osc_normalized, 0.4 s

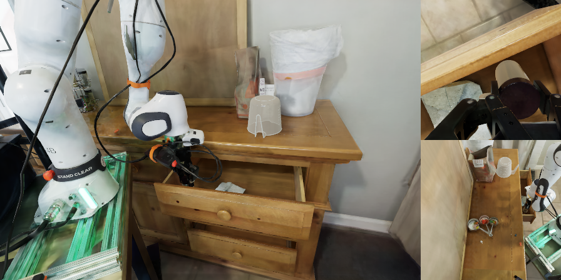R 290 34 -135, 0 0 -100, -51 86 0, 44. Camera 234 -586 355, 23 85 -47, 95 -31 -10

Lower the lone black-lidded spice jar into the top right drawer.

[0.003, 0.000, -0.104, 0.000, 0.000, 0.000, 0.89]
